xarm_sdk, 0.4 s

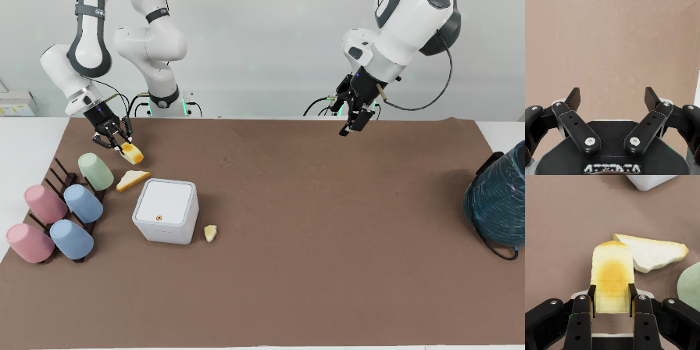R 348 -465 68, 39 49 -78, 78 -63 0, 31. L 451 175 289, 3 -34 -94, -100 -8 0, 87. Camera 1057 -55 879, -59 4 -80, 2 100 3
right.set_servo_cartesian([347.6, -465.4, 67.8, -179.7, -38.4, 50.9])
right.set_gripper_position(302)
left.set_servo_cartesian([451.1, 175.0, 288.8, -179.9, -19.8, -85.2])
left.set_gripper_position(841)

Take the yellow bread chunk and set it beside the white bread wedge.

right.set_servo_cartesian([345.3, -466.5, 37.1, -179.6, -38.1, 50.9])
right.set_gripper_position(1)
left.set_servo_cartesian([451.2, 175.2, 288.9, -180.0, -19.8, -85.2])
left.set_gripper_position(846)
